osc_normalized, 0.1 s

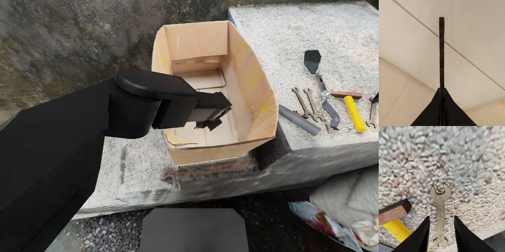R 541 -563 28, 0 0 -100, -53 -85 0, 33. L 570 -13 -165, 5 36 -93, -74 -61 -27, 3. Base. Camera 218 25 437, 50 0 -86, 0 -100 0

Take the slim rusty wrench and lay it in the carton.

[0.001, 0.002, -0.004, 0.000, 0.000, 0.000, 0.33, 0.000, 0.000, 0.000, 0.000, 0.000, 0.000, 1.00, 0.000, 0.000, 0.000]
